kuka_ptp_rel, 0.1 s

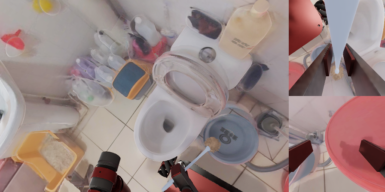R joints 82 -84 -67 -125 24 70 15, 388 -423 270, 78 0 -62, -32 -86 -40, 92. L joints -57 76 19 -128 -128 72 116, 294 252 555, 17 20 -97, 49 83 25, 20. Camera 535 352 1466, -1 26 -97, 46 -86 -23

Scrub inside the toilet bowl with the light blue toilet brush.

L: PTP_REL {A1 0.99, A2 0.28, A3 0.58, A4 0.52, A5 0.57, A6 -0.66, A7 0.29}
L: GRIP(0.0)
